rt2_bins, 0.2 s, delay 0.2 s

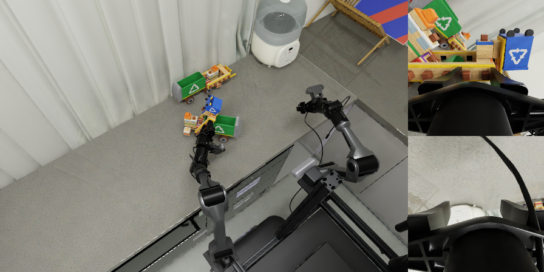R 269 -421 198, 62 -25 -74, 37 93 0, 77. L 468 34 175, 68 -73 -1, -34 -32 88, 45. Camera -135 486 1302, 43 -30 -85, -58 -81 0

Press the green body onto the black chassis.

0 128 128 128 128 128 128 21 126 126 126 134 120 128 255
